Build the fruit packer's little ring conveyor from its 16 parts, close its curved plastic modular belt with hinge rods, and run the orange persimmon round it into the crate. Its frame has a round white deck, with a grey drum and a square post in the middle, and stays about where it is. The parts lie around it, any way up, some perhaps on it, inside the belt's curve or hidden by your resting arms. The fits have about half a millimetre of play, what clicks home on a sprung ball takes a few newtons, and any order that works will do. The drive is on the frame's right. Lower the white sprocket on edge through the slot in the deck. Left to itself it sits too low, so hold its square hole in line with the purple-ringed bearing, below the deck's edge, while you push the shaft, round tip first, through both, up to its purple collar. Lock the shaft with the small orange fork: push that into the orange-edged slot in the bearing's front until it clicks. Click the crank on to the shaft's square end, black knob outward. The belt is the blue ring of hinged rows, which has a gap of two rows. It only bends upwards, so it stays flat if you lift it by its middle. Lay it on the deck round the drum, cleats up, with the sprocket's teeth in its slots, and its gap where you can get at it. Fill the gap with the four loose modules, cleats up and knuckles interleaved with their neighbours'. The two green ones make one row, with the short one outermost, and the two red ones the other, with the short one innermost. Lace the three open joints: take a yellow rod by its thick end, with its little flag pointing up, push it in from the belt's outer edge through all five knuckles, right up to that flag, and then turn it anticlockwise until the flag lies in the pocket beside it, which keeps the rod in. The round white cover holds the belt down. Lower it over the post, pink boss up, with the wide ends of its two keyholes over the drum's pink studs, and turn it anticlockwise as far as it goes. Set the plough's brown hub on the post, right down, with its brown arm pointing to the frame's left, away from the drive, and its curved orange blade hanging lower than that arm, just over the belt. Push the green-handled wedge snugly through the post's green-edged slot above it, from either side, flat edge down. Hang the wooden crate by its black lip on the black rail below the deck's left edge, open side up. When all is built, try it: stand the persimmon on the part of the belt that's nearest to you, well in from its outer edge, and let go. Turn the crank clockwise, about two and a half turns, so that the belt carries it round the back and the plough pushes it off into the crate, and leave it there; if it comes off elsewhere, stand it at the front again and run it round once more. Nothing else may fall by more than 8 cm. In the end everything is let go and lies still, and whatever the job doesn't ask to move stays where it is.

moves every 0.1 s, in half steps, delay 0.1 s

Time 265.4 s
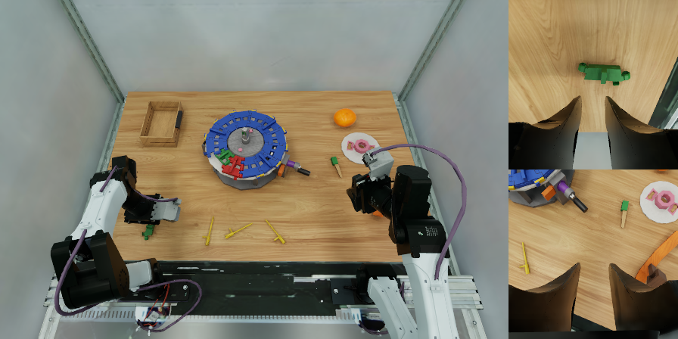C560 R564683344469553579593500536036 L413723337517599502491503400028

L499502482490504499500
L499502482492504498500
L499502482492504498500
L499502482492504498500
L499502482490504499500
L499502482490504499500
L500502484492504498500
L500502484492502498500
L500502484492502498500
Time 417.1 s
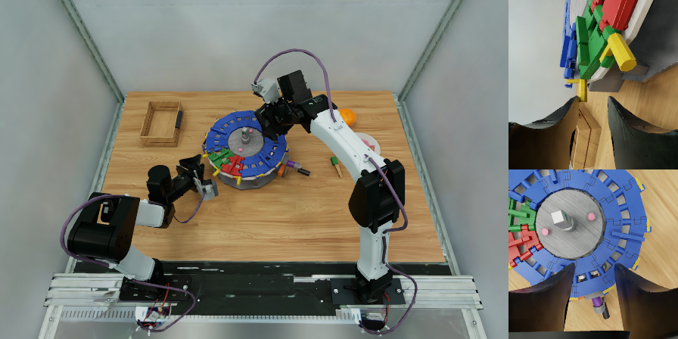C560 R508690400447571546566500576050 L456713386564522573513591461035

L500480516
L500480516
L500480516
L500480516
L501484513
L501492506
hold
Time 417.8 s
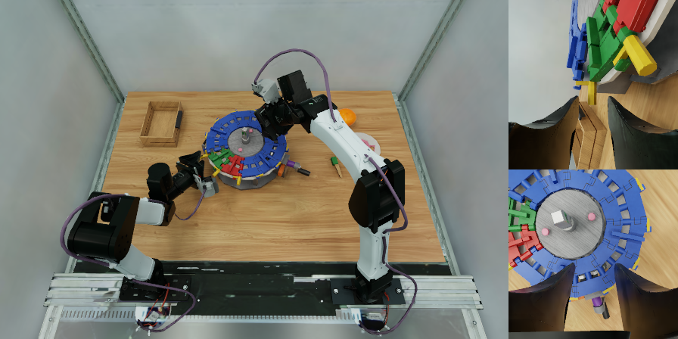C560 R508690400447571546566500576050 L456711388563520575514592463035

hold
hold
hold
hold
L500498500500500500464
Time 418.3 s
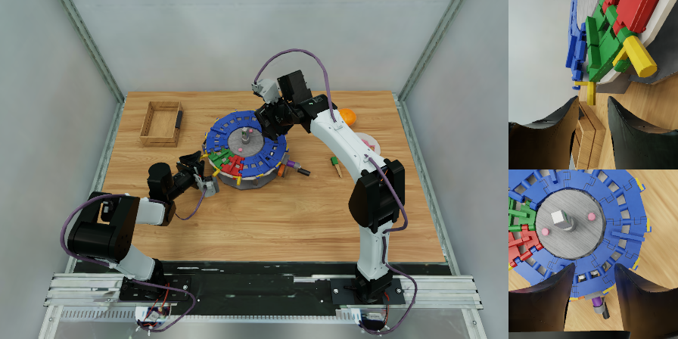C560 R508690400447571546566500576050 L456711388563521575514591462035

L500496500502500499464
L500494500502500499478
L500498500500500500491
L500498500502500499491
L500498500502500499491
